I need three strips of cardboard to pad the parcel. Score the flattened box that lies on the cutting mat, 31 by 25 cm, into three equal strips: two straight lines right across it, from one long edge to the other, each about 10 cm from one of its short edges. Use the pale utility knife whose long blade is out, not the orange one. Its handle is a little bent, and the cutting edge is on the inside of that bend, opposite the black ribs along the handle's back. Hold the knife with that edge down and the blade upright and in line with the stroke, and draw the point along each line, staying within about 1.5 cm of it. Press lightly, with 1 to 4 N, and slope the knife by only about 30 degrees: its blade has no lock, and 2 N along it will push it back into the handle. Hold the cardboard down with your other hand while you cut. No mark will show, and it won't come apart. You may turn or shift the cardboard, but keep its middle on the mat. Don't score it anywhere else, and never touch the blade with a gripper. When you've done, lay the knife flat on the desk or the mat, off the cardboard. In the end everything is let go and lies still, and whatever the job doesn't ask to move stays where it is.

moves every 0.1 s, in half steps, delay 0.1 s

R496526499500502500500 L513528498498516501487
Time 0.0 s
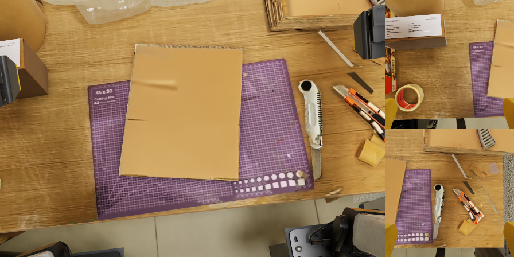C573 R569633329496587548599497513094 L420634311496589546600500508094

R491552495500504500500 L524556497497532503487
R492542491 L522544496499530504494
R490538486502506501492 L533538495501538504486
R490542491504508499492 L540542498505546504486
R490534491502508501500 L537534497506540502494
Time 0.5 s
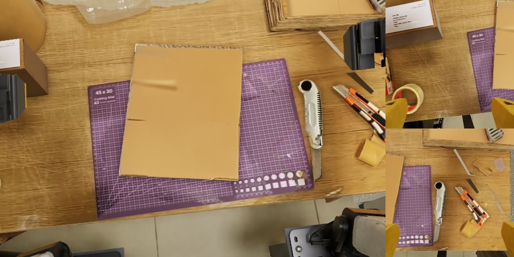C573 R567644328496588547599498512087 L422646310501591540600502492068

R492540491502510501495 L539540497504542501486
R492546493504510501495 L542546500505548504487
R493536489502508501500 L538534499504540501494
R495538490502508501495 L539538497502544501486
R491546495504510499495 L542546500504548501486
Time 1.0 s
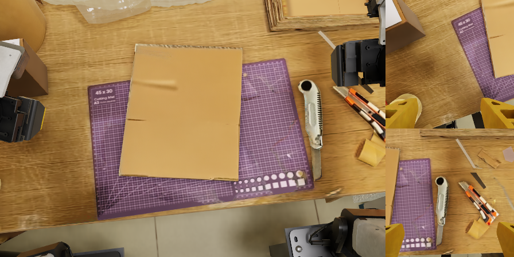C573 R566655327497589546600499509080 L427657309508593536595503470047

R492536491502508499500 L536538498504540501494
R494540492502510501500 L538540499504542501487
R493546496504510499500 L539546502506546502487
R494536492502508501500 L536536498504540499494
R494542492502508501491 L539542497502542499486
